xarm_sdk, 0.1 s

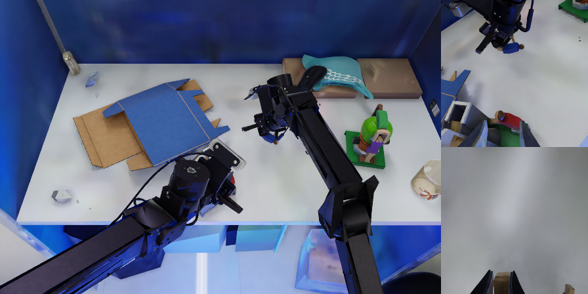R 606 -154 63, 46 20 -86, 31 -95 -5, 11. L 388 -31 194, 71 -52 -47, -66 -72 -20, 24. Camera -6 3 854, 57 -3 -82, -6 -100 0
right.set_servo_cartesian([606.1, -153.6, 63.2, -176.6, -30.2, 16.5])
right.set_gripper_position(108)
left.set_servo_cartesian([387.5, -30.8, 194.0, -157.2, -59.2, -62.6])
left.set_gripper_position(228)

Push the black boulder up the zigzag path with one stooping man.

right.set_servo_cartesian([594.6, -148.2, 67.4, -173.4, -29.8, 14.0])
right.set_gripper_position(0)
left.set_servo_cartesian([391.0, -43.5, 182.2, -141.2, -52.3, -78.3])
left.set_gripper_position(232)
